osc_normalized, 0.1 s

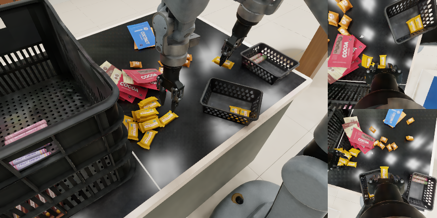R 437 -18 138, 21 6 -98, 26 -97 0, 34. L 433 232 66, -5 10 -99, -99 -12 3, 46. Camera 51 535 626, 52 -39 -76, -60 -80 0

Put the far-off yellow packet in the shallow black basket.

[-0.052, 0.053, -0.039, 0.005, -0.004, 0.042, 0.67, 0.000, 0.000, 0.000, 0.000, 0.000, 0.000, 0.10]
